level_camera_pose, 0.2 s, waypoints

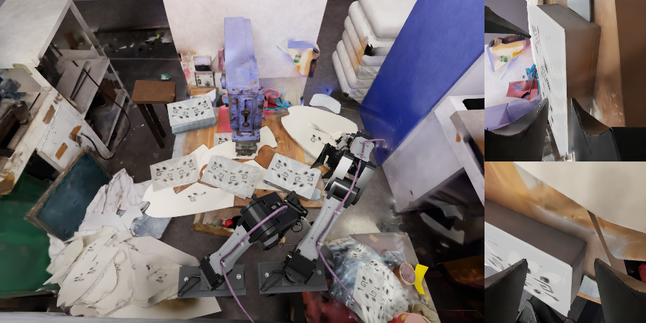R 311 972 507, -47 85 23, 76 52 -39, 69. L 191 963 389, 60 34 72, -18 94 -29, 23. Camera 1014, -1 87 50, 100 2 0
R578743377453585523576552461069 L548741347560534572482594471023

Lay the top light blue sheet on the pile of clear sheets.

R577744376452585522575553461068 L549739349560532573484595472023
